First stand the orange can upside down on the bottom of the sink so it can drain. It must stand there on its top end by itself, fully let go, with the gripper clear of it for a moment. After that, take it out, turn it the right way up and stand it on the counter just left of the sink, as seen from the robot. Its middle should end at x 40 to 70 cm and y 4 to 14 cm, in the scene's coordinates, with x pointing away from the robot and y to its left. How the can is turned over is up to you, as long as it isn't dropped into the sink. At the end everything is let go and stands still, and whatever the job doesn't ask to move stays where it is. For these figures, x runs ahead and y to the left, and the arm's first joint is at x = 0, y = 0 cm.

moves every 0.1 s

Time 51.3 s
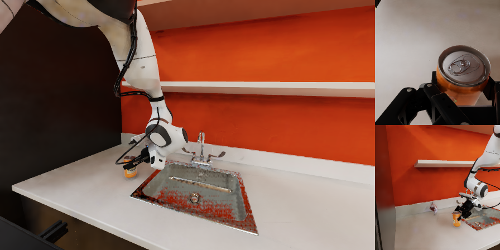C510 R429582393418553520524500597057e451451316

R505506513500504504490
R506505513500504503490
R506504513501504503490
R506504513501504503490
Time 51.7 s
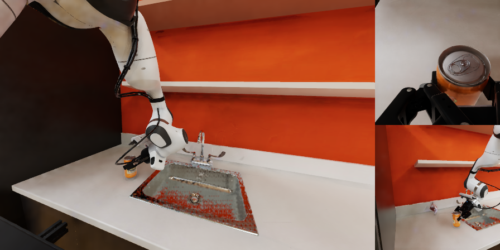C510 R429582394418552522525500597057e451452316

R506504511500503503490
R504504507
R501502504
R500501502
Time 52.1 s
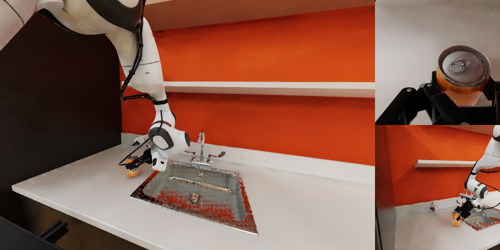C510 R431583396417550524527500596057e453453318

hold
hold
R499501498
R499501498
R499501498
R499501498
R499501498
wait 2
R500501498500500499531
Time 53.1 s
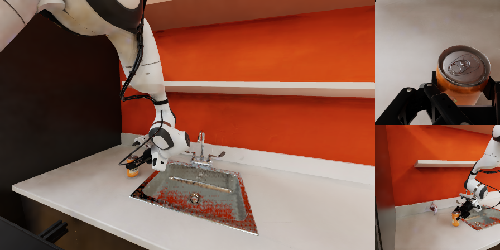C510 R430583397416550524527500596057e453454318

R500501498500500499531
R500501498500500499531
R500501498500500499523
R501501499500500499514
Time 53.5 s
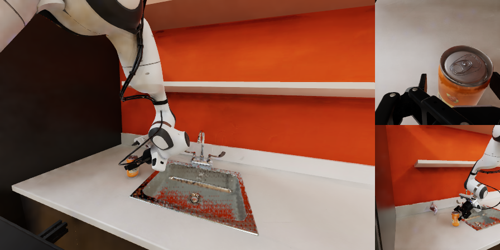C510 R430583397416550523527501596085e453454318

R501500499500500499505
hold
hold
hold
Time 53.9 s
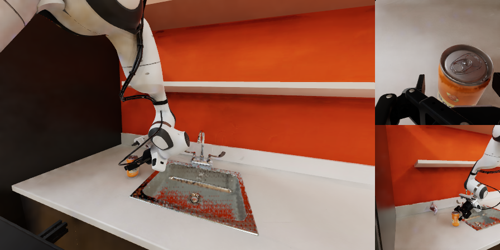C510 R430583397417550523527501596088e453454318

hold
hold
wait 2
R514489495
R527479492
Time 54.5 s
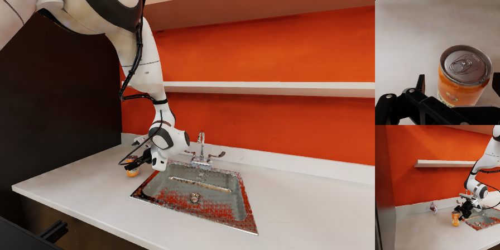C510 R431583396417551523527500596088e453453317

R536467489
R539456487
R535448488
R530444489
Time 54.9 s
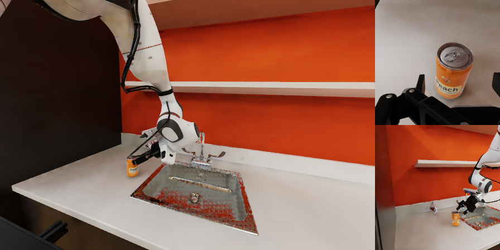C510 R442572394418552524528499596088e452448311

R519459492499499503500
R510474495499499503500
R503488496499498503500
R500496496499498503500
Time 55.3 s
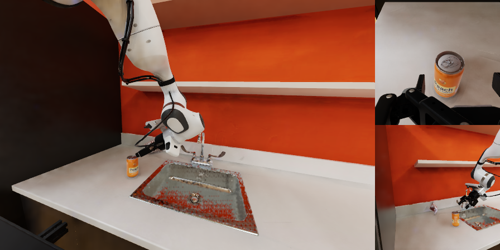C510 R446564393419553525528498596088e451445306

R499499496499498503500
R499499496499498503500
R501499497499499503500
R502500499
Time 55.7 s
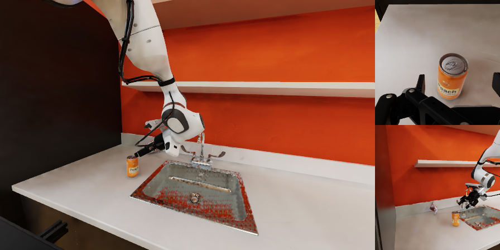C510 R445563392417551524527500596088e451445306

R503501501
R503502502
R502501503
R501501503
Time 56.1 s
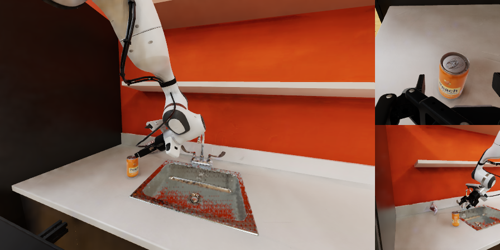C510 R446564391417550524527500596088e452445307

R501500503
R500500502
hold
hold
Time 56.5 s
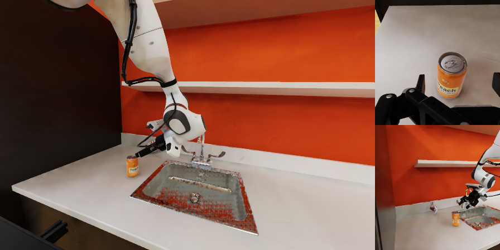C510 R446564392417550524527500596088e452446307

hold
hold
hold
hold
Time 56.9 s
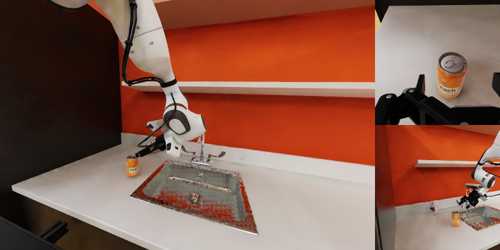C510 R446564392417550524527500596088e452446307

hold
hold
hold
hold
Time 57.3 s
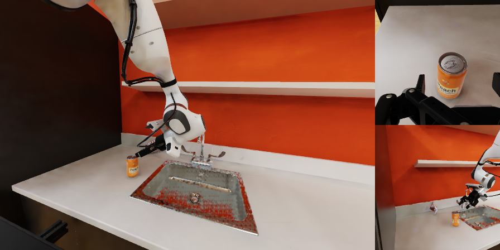C510 R446564392417550523527500596088e452446307

hold
hold
hold
hold
